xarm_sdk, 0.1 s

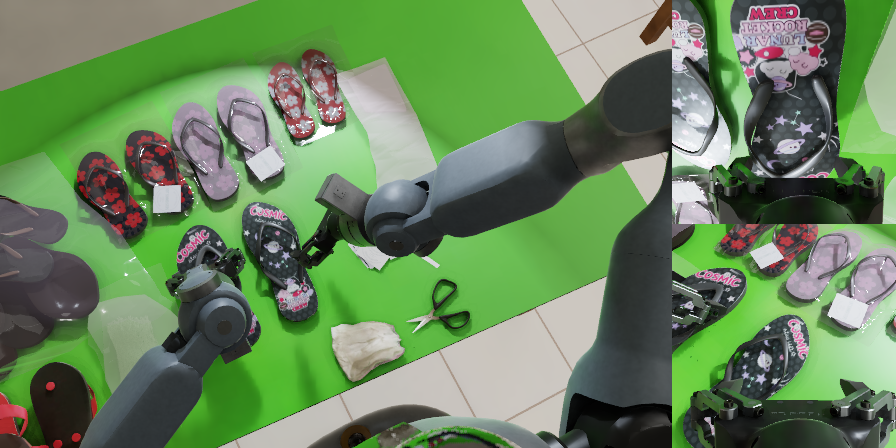R 476 -68 92, 42 32 -85, 61 -79 0, 103. L 506 112 64, 55 -1 -84, 0 100 -1, 86. Camera 120 50 1199, 29 -14 -95, -44 -90 0
right.set_servo_cartesian([475.5, -67.8, 91.9, 179.8, -31.5, 37.6])
right.set_gripper_position(848)
left.set_servo_cartesian([506.0, 112.3, 64.3, -179.5, 33.3, -179.9])
left.set_gripper_position(706)

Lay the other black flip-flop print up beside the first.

right.set_servo_cartesian([470.3, -96.4, 90.7, 178.9, -30.1, 50.6])
right.set_gripper_position(558)
left.set_servo_cartesian([524.9, 87.9, 49.0, -179.9, 33.2, -179.5])
left.set_gripper_position(368)
